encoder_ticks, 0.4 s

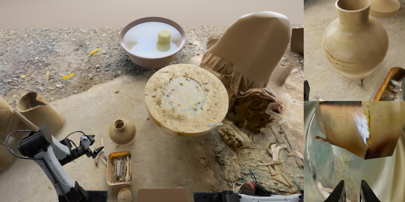R joints -89 148 45 7 0 6, 5 -533 -235, 1 10 -100, -100 9 0, 18. L joints 34 143 38 34 59 68, 310 343 -127, 62 -62 -49, -71 -71 0, 98. Camera 28 -9 892, 50 1 -87, 2 -100 0
1036,3730,2559,2131,2044,2115,18,2431,3674,2477,2440,2721,2817,98

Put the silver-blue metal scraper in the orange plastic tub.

1042,3373,2511,1831,2045,2122,19,2431,3674,2477,2440,2721,2817,98
